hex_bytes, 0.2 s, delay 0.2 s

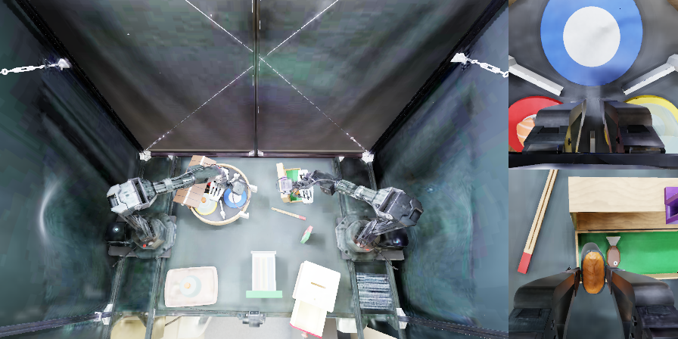R 204 1156 413, -17 98 7, -8 -8 99, 24. L -160 1134 409, -1 100 -1, -29 -1 -96, 13. Camera 1245, 0 91 42, 100 0 0

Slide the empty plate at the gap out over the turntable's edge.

7F47F5827800800800CB77FA8017FE800800800CEE
